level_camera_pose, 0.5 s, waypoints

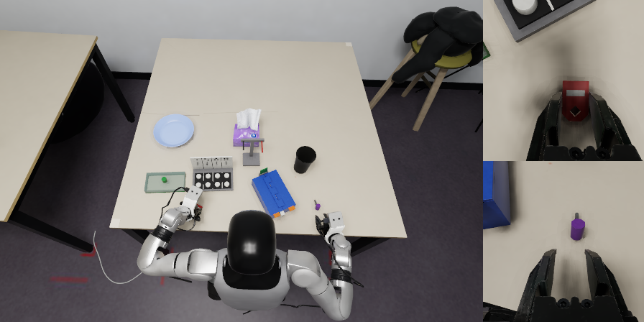R 326 1037 329, -14 54 83, 98 -2 18, 30. L -165 1065 367, 22 87 45, 90 0 -44, 25. Camera 1077, 1 87 48, 100 -1 0
R581759332486554583598498518030 L459766342522587545590500456025

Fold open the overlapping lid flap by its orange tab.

R565755325471541586595502531022 L459764342521587545589501455000
